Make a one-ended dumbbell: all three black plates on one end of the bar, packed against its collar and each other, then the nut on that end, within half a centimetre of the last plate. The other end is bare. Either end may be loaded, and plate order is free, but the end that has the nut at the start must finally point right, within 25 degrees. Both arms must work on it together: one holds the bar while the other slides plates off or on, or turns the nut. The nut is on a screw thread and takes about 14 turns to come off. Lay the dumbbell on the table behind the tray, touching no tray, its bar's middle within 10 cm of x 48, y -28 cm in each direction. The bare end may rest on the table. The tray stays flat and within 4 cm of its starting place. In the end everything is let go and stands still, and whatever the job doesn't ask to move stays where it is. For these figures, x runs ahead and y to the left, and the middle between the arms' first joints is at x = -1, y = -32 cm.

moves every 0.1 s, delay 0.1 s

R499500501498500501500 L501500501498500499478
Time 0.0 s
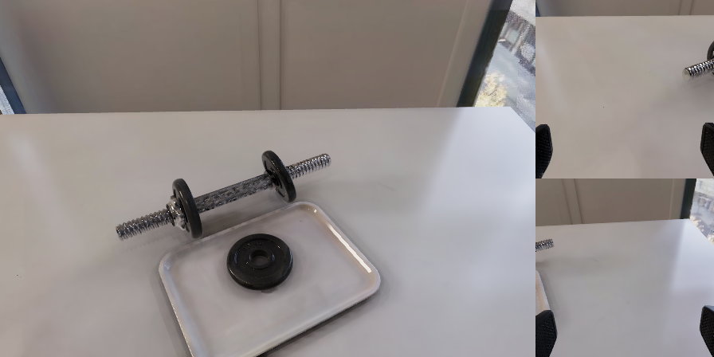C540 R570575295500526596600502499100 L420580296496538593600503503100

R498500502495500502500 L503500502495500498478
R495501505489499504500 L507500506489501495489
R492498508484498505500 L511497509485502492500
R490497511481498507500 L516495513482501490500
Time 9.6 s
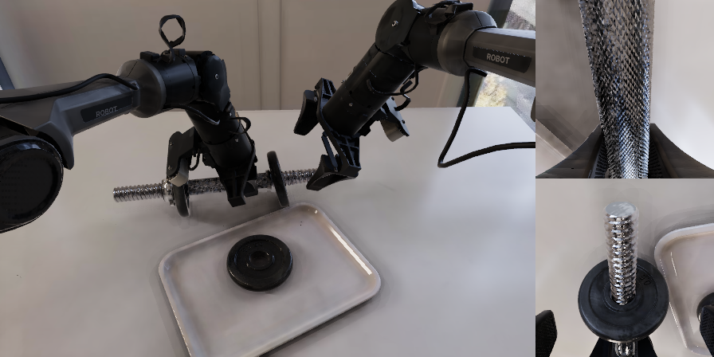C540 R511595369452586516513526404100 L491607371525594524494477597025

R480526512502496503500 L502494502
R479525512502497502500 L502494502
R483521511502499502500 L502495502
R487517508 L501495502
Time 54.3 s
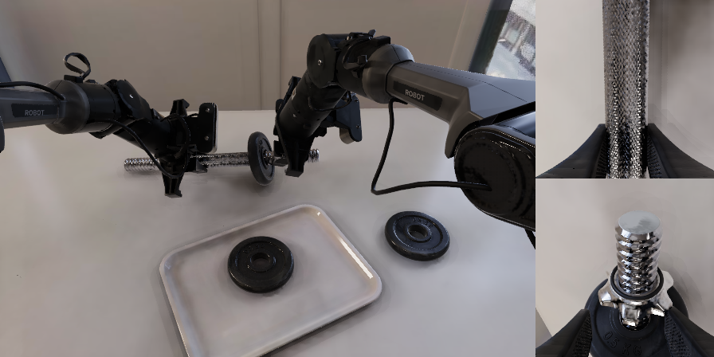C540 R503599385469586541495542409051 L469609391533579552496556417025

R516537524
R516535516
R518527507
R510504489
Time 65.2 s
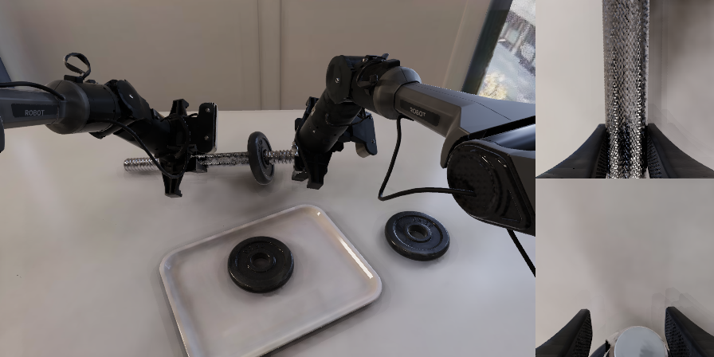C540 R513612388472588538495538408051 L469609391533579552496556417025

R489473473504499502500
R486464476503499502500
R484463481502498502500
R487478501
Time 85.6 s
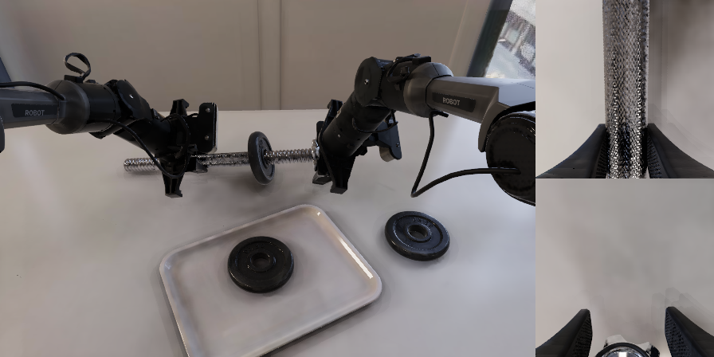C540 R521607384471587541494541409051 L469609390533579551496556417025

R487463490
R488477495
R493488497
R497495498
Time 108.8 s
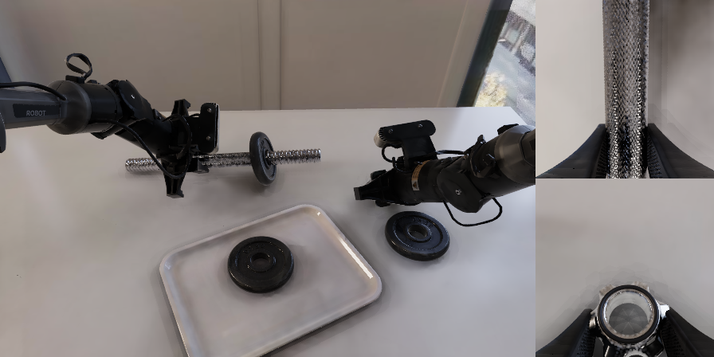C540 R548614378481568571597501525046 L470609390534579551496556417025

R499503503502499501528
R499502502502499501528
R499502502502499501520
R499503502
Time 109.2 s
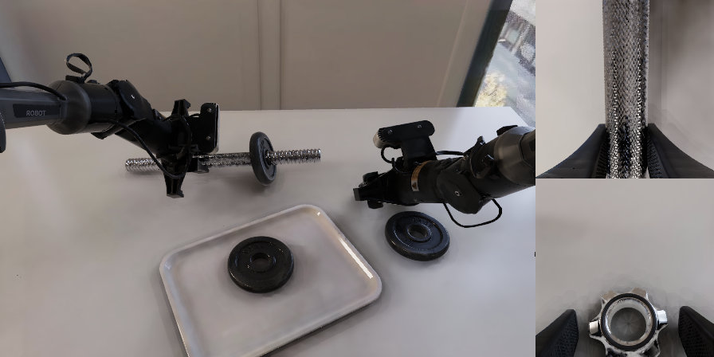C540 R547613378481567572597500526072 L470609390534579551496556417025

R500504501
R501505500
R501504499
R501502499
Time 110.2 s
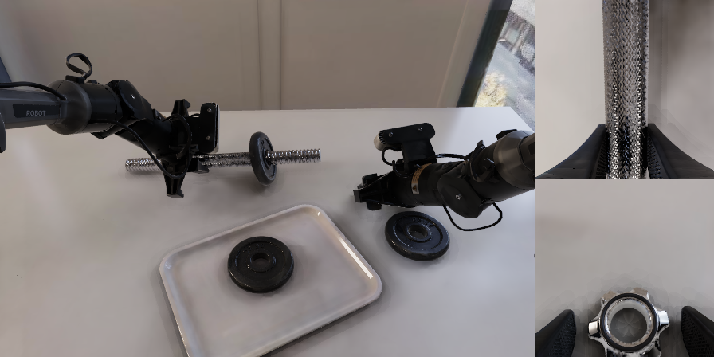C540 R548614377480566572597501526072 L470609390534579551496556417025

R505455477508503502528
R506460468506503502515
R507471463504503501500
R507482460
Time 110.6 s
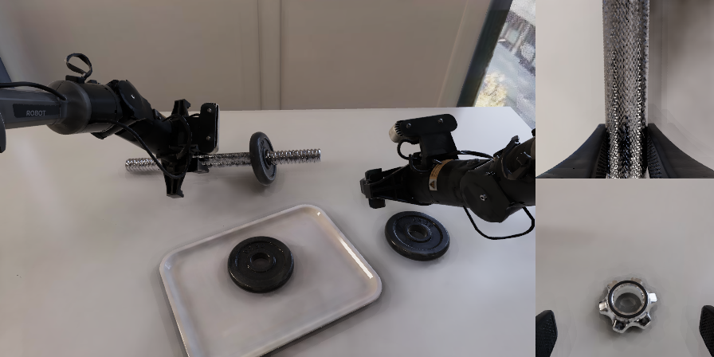C540 R550603368481562576597502523099 L470609390534579551496556417025

R507490459500502500500
R507493459500502500500
R506495461499502500500
R504495471
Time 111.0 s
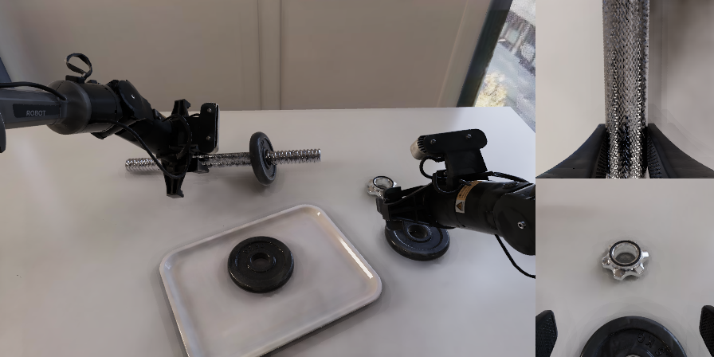C540 R553602353484564575598502520099 L470609390534579551496556417025

R502497476500501500500
R501498480
R501499482500501500500
R500499485
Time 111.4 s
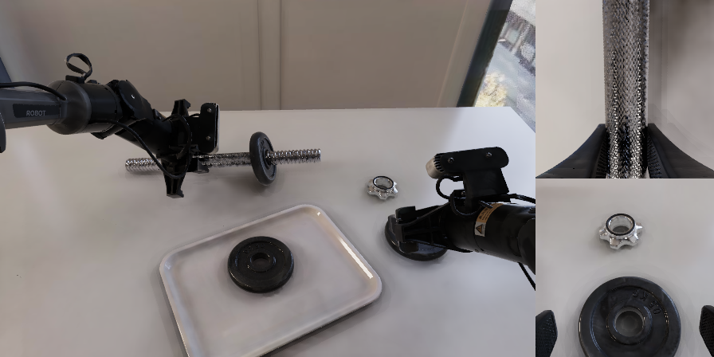C540 R555602345485565575598502517099 L470609390534579551496556417025

R499498488
R499498490
R498498492501500499500
R498497495
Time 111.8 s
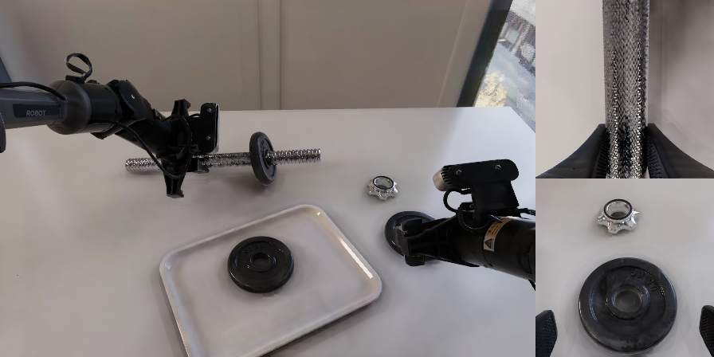C540 R555603342486566574599502517099 L470609390534579551496556417025

R498499497
R498501497500500500500
R498502497
R497502498
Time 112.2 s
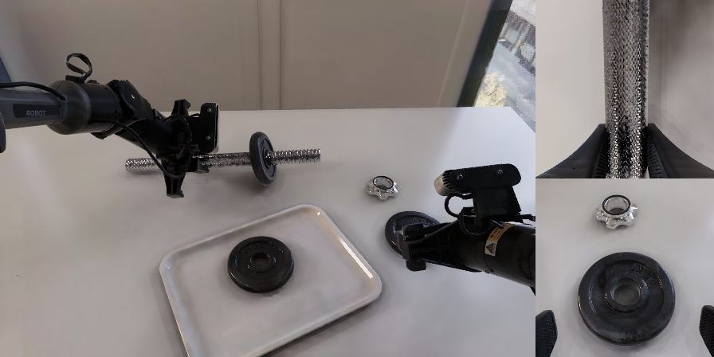C540 R556603341487566574599501516099 L470609390534579551496556417025

R497501499
R497501499
R497501499
R497501499
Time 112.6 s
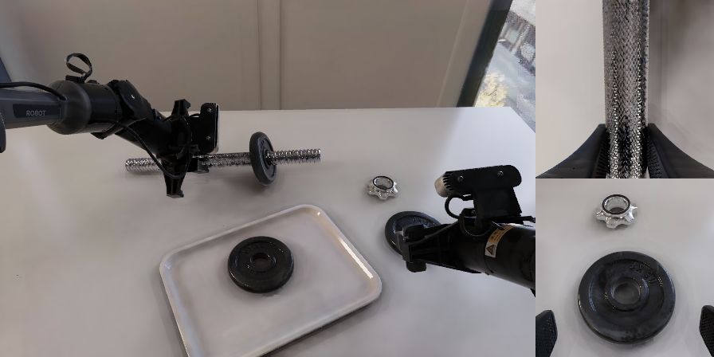C540 R556603340487565575599502516099 L470609390534579551496556417025

R497501499
R498501499
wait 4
R500505506
R499510512
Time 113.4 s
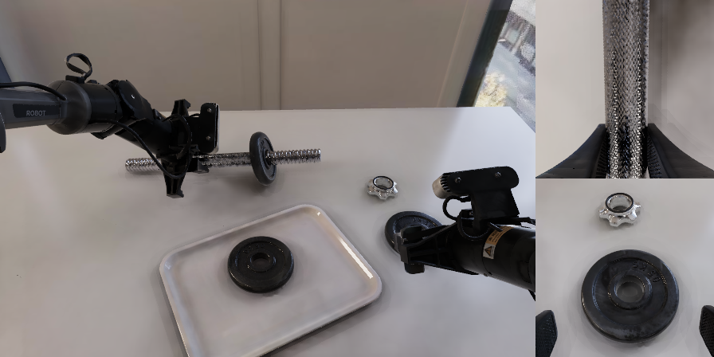C540 R555604340487566574599502516099 L470609390534579551496556417025

R498517522
R496518530
R497513526
R497509521
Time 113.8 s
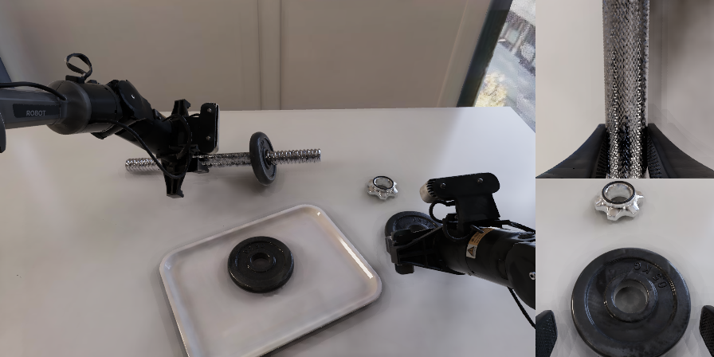C540 R554612346487567573599502517099 L470609390534579551496556417025

R498507517
R498504514
R498501511
R499498508
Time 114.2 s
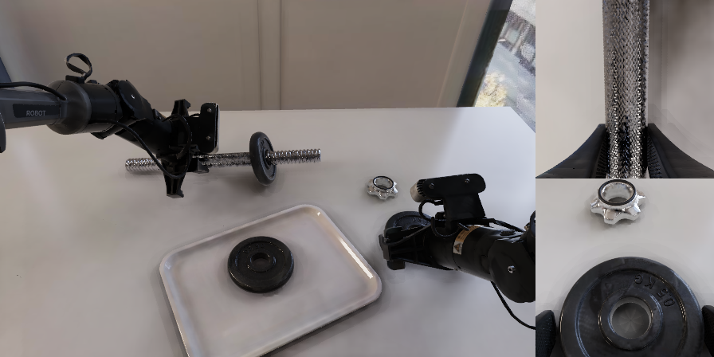C540 R554614350487566574599502516099 L470609390534579551496556417025

R500498506
R500498504500500500471
R499498503500500500471
R499499503500500500477
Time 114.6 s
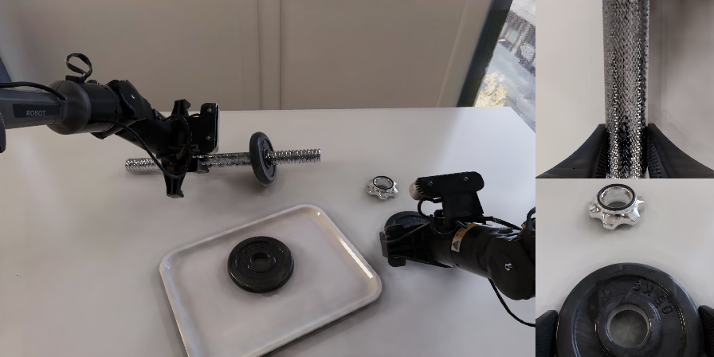C540 R554614351487566574599501516094 L470609390534579551496556417025

R500499503500500500477
R500499503500500500477
R500496502
R499493501
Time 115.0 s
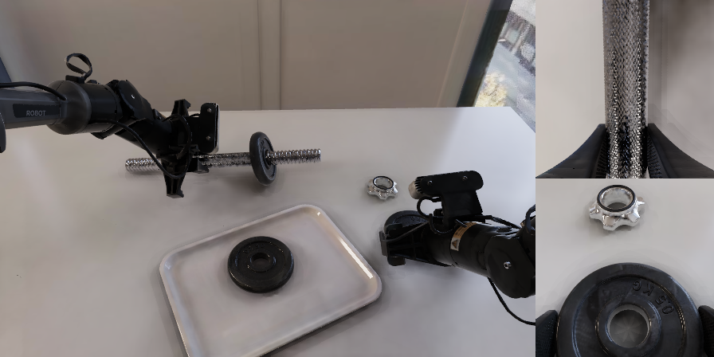C540 R554614351487566574599501516094 L470609390534579551496556417025

R499486501
R499478500
R499474501
R498471504504500501490
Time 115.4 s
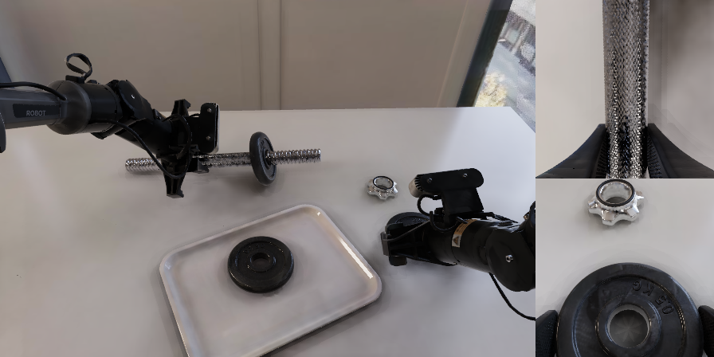C540 R554614349488571570599501516094 L470609390534579551496556417025

R497472509506499501490
R496474511508499501490
R496476513509499502490
R496476513509499502490
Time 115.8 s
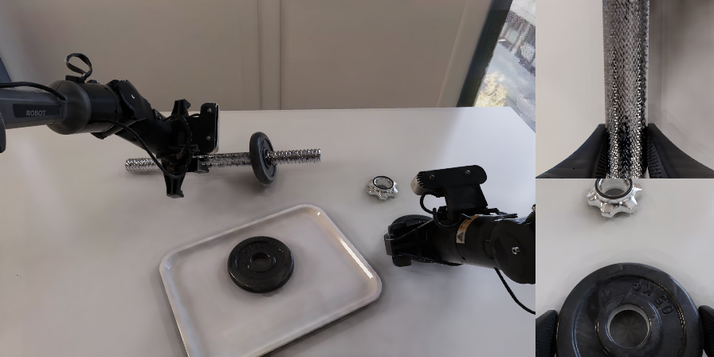C540 R554613348489573568599501516094 L470609390534579551496556417025

R496476513509499502490
R496476513509499502490
R497479512508499502490
R498485509506500501490
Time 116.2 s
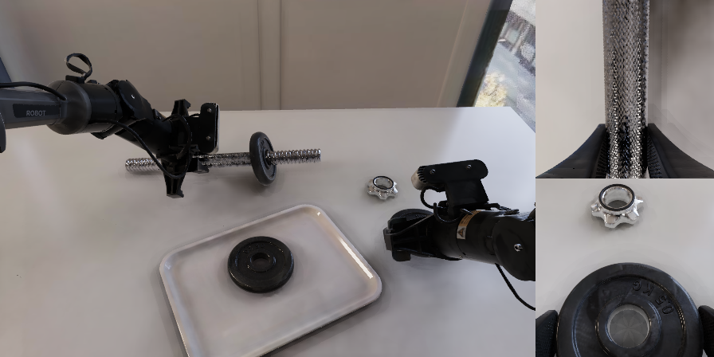C540 R554609349487569571599501517094 L470609390534579551496556417025

R500492506504500501490
R501497503
hold
hold
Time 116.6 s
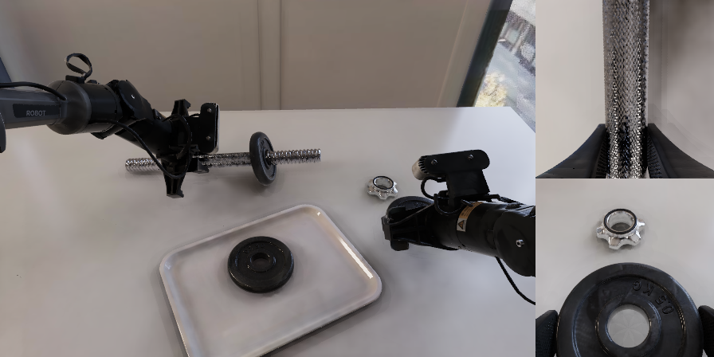C540 R553607351487567573599501517094 L470609390534579551496556417025

hold
R500500501499502501490
R498499503498504503490
R495497508496509508490
R492496511494513512490
R491496512493516515490
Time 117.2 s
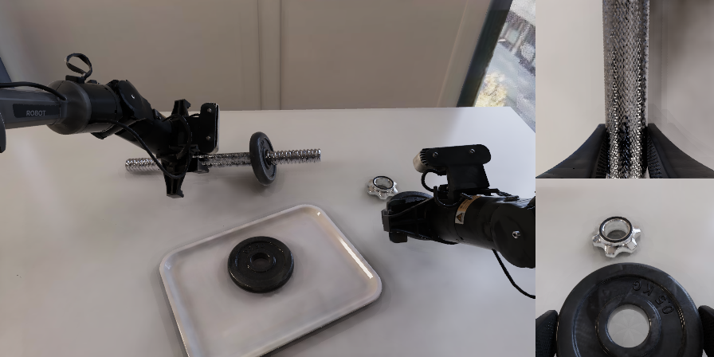C540 R553605354488567573599507510094 L470609390534579551496556417025

R490497512492517517490
R490499511491517517490
R489500510490516518490
R489502510490516518490
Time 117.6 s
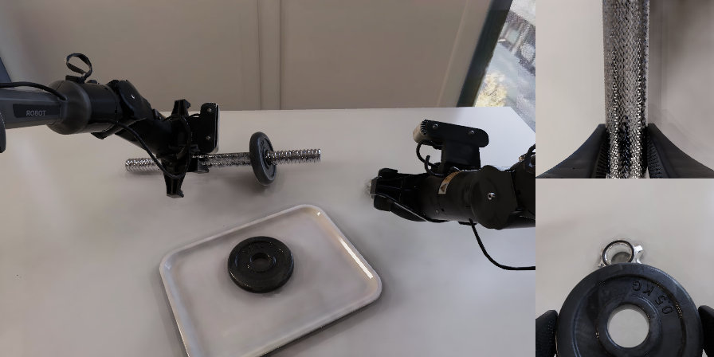C540 R550602359490569572596525490094 L470609390534579551496556417025

R488502510490516519490
R487502510490515519490
R487502509489515519490
R486502509489514519490
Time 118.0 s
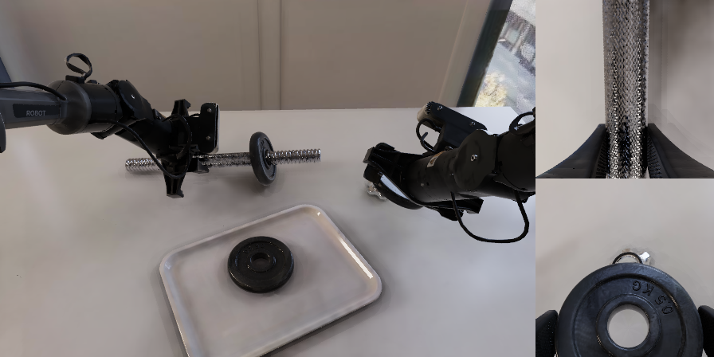C540 R547600364488572568586542471094 L470609390534579551496556417025

R487502509489514519490
R488503509488514519490
R489503509488513518490
R489504508488512518490
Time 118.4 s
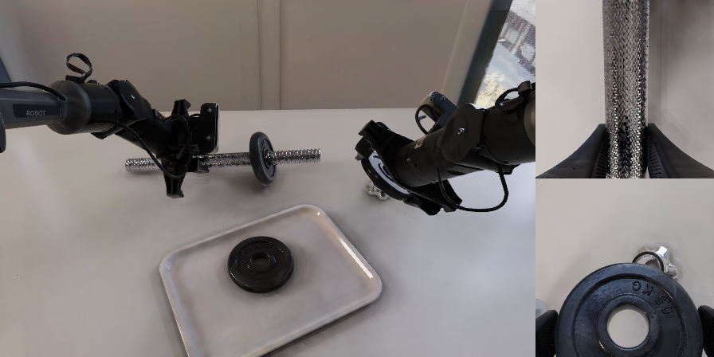C540 R543599369483575564570555454094 L470609390534579551496556417025

R489504508488512519490
R488504508488512520490
R487504508487512521490
R486504508487512521490
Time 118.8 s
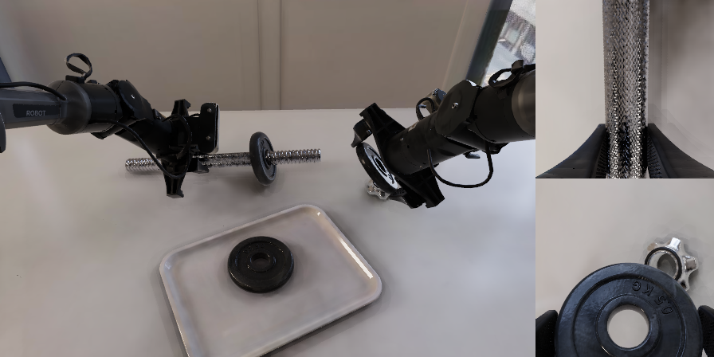C540 R541599373477577560551562440094 L470609390534579551496556417025

R485504508487511521490
R485504507487510522490
R484504507486509522490
R484503506486509522490
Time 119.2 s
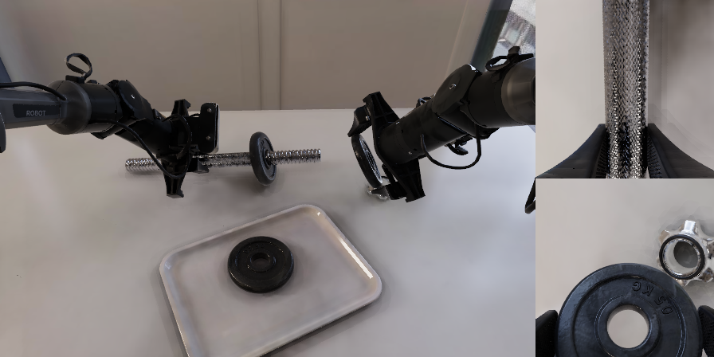C540 R538600378468577555529563428094 L470609390534579551496556417025

R483502506486509523490
R481502505486508523490
R480502505487506522490
R483501500490503516490
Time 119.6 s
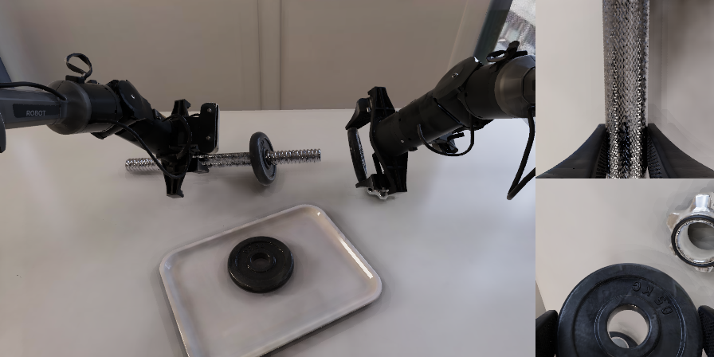C540 R535601382459575552506559419094 L470609390534579551496556417025

R482501497492501511490
R482501495494499508490
R481501495494499507490
R479501494495498507490
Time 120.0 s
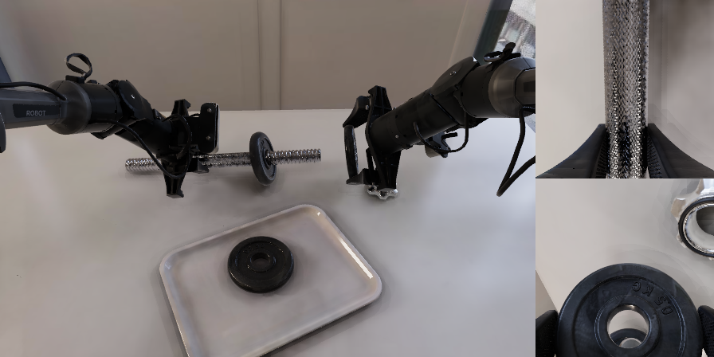C540 R533601384456574551499556417094 L470609390534579551496556417025

R479500493495497506490
R479501492495497505490
R479500492496497505490
R481501491496497504490
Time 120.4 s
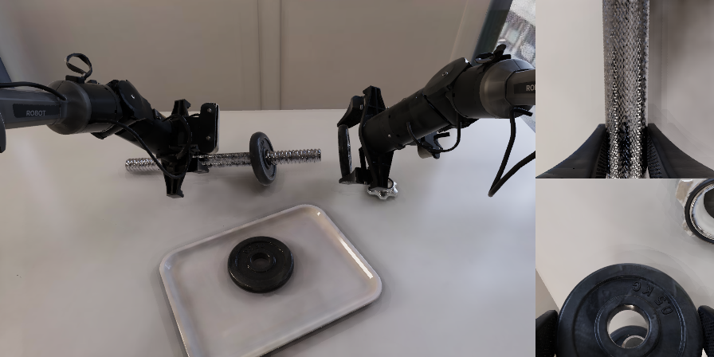C540 R530602385455574550497555417094 L470609390534579551496556417025

R484501491496496503490
R487500492496497503490
R489500493497497503490
R490500492497497503490
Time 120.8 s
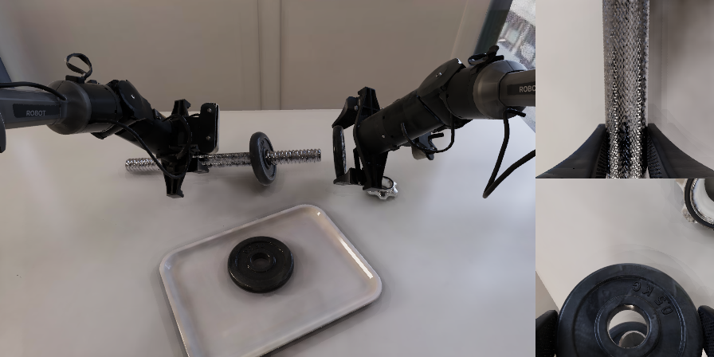C540 R528602384454574550496555416094 L470609390534579551496556417025

R490500492497496503490
R491500493497496503490
R492500494498497502490
R495499497
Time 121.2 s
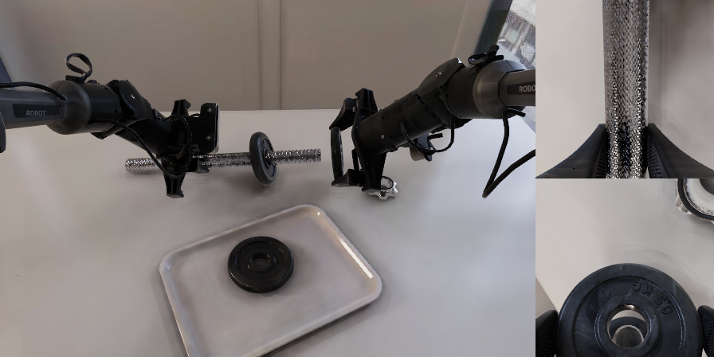C540 R527602383452574547498553415094 L470609390534579551496556417025

R498499499
hold
hold
hold
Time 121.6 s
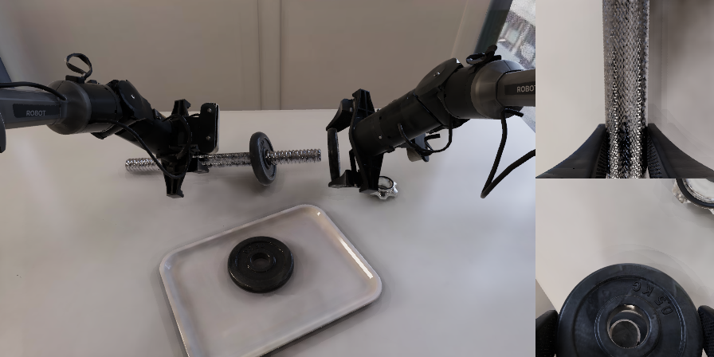C540 R526602382451574547498552415094 L470609390534579551496556417025

R498501501
R495501502
R489502503498501500490
R485503503497501500490
R483504502495501500490
R483505501494501500490
